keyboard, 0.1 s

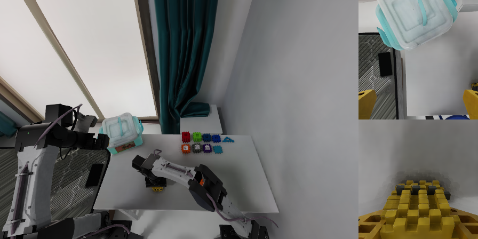R -120 809 263, 0 100 0, 100 0 2, 44. L -366 520 343, 1 87 49, 100 2 -6, 94. Camera 840, 0 75 67, 100 1 0

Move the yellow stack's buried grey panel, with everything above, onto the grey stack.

R> d11 r5 w6 e2 x4
